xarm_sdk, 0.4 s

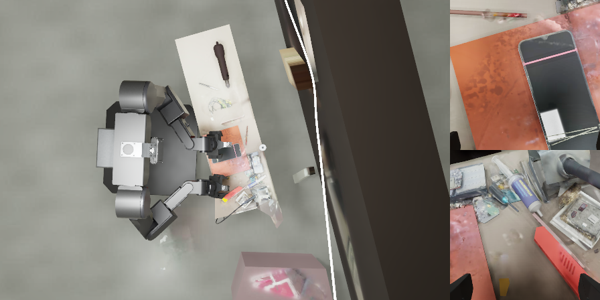R 485 -165 119, 74 1 -67, 1 -100 0, 71. L 448 38 126, 48 2 -88, 4 -100 0, 89. Base. Camera 413 13 2005, 3 0 -100, 100 5 3
right.set_servo_cartesian([485.0, -165.5, 119.1, -179.9, -48.1, 0.4])
right.set_gripper_position(600)
left.set_servo_cartesian([447.6, 37.6, 126.1, 179.7, -28.6, 2.6])
left.set_gripper_position(755)
base.move(0.0, 0.0, 0.0)

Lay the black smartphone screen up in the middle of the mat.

right.set_servo_cartesian([485.1, -165.3, 119.0, -179.8, -48.1, 0.2])
right.set_gripper_position(601)
left.set_servo_cartesian([441.7, 43.3, 143.2, 178.8, -30.7, 0.8])
left.set_gripper_position(765)
